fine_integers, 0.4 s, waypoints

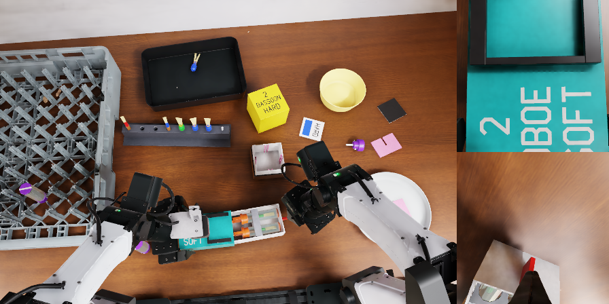R 187 -137 46, -2 31 -95, -84 -52 -15, 0. L 173 104 36, 2 -50 -87, -100 -3 -1, 93. Camera 21 11 915, 36 -2 -93, -8 -100 -1
18650,-13741,4591,-25127,13748,2519,0,17256,10365,3627,19626,-19030,5341,9337

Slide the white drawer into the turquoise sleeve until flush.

18933,-13670,4690,-25024,13781,2421,26,17077,10434,3254,19633,-19031,5139,9332
